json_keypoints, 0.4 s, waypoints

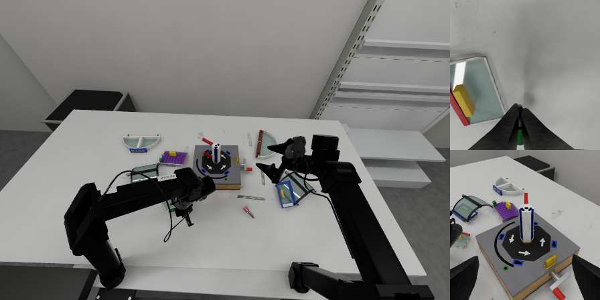R 326 -176 253, 50 78 -38, 84 -55 -1, 87. L 222 133 42, 12 33 -93, -86 -44 -27, 5. Camera -59 -33 739, 64 -1 -77, 2 -100 3
{"right": {"points": [265.6, -269.3, 299.0, 280.9, -147.0, 253.5, 370.4, -205.4, 252.2]}, "left": {"points": [207.1, 92.6, 154.0, 211.1, 127.0, 38.5, 232.6, 138.0, 45.2]}}

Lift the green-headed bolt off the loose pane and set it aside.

{"right": {"points": [265.1, -269.9, 299.9, 280.6, -147.7, 254.5, 369.8, -206.0, 253.0]}, "left": {"points": [205.6, 90.5, 140.8, 211.4, 124.0, 25.2, 228.5, 133.0, 30.4]}}
